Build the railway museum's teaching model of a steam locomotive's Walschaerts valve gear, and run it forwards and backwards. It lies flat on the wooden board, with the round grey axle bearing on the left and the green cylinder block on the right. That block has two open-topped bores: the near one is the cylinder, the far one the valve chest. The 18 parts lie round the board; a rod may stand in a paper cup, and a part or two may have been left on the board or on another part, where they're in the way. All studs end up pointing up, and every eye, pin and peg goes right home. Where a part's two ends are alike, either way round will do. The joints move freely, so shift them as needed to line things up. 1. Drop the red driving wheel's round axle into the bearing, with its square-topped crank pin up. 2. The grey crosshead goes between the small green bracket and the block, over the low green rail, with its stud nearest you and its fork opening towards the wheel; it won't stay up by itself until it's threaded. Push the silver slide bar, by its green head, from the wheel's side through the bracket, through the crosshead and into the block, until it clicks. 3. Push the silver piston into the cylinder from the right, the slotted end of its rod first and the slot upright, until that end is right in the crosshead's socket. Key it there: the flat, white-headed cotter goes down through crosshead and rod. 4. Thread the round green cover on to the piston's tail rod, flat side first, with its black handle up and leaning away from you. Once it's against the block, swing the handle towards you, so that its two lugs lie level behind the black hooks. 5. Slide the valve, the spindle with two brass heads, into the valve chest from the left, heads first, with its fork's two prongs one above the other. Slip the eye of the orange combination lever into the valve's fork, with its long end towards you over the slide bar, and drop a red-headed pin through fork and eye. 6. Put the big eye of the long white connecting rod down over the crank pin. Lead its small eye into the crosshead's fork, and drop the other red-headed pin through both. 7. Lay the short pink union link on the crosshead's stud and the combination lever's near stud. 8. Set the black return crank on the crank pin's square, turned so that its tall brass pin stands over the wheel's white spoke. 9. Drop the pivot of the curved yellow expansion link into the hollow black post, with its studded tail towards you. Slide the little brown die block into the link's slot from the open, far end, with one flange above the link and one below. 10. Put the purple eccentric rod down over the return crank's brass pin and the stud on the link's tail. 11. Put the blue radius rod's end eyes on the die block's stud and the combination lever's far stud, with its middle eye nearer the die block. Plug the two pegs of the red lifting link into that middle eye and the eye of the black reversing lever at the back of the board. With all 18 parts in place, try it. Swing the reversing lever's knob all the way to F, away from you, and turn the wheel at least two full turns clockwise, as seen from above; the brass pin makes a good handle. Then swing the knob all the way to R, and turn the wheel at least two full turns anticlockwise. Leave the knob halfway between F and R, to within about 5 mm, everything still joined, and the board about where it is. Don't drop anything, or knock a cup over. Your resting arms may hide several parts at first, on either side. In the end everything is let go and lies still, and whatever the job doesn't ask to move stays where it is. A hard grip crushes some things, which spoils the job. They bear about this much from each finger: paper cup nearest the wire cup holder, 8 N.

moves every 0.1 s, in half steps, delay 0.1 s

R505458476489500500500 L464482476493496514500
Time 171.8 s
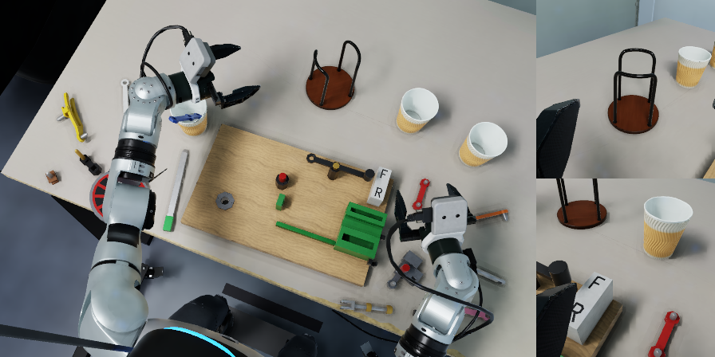C571 R564705314491531595599494512082e546696233 L490690365590515540541497409082e442681298

R511416452478500500500 L430466451484492530500
R514398425467500503500 L412454428479492537500
R513408410461500505500 L413452421477494538500
R517440389451500507500 L404472421475492539500
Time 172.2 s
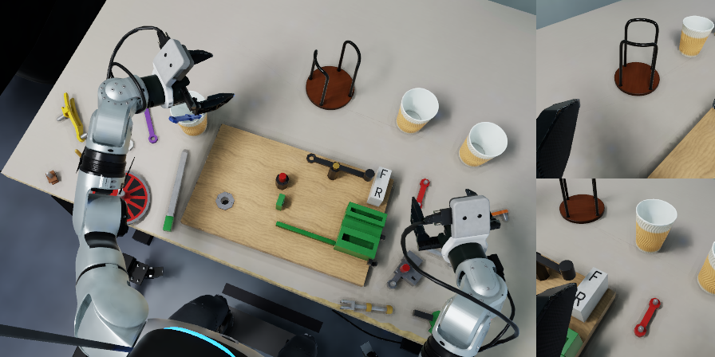C571 R568688303492547588599492513082e553685230 L475685355582539542547498412082e430680294

R518464378445500508500 L400486420473490539500
R521486368440500507500 L398496421472488538500
R523494367439502510500 L397496424474488537500
R515498416463502509500 L395494425475488539500
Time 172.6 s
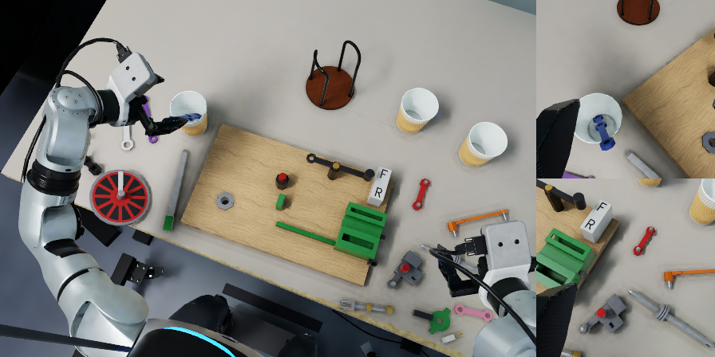C571 R573681278492576564599498515082e557666220 L453684339562569537553498415082e416669287

R505504465484500509500 L395492425477488538500
R502506495 L433488454488490522500
R505500496e498490494 L476482484498494505500
R506498498e498490494 L497480503505496496500
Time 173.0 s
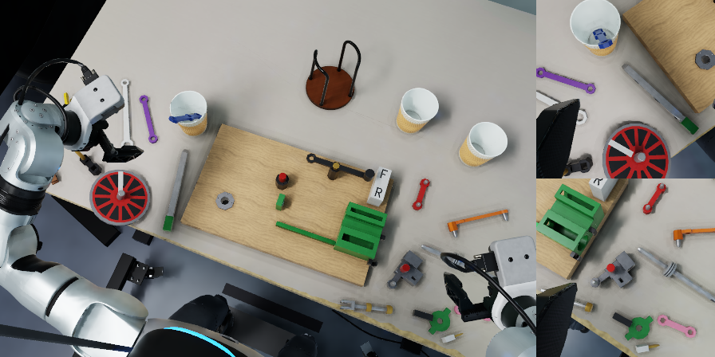C571 R572682275489579561599501517082e556661217 L443684331550580533556499417082e410663281

R506498498 L493490505
R504498500 L491492504
R504496498 L491492504
R504498498 L493496503
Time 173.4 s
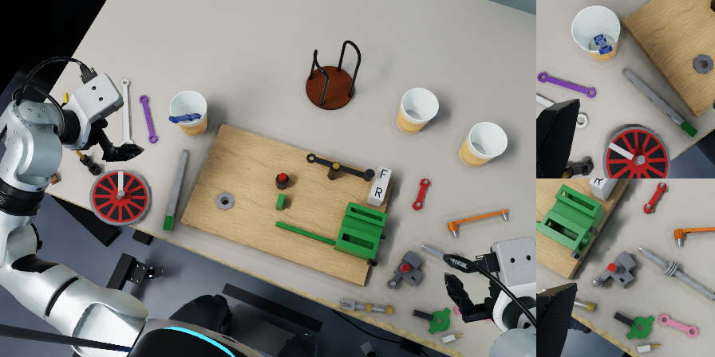C571 R573682275489578561599502516082e556660217 L442683331551579534556499417082e410662281

L494498502
L496498502
hold
hold
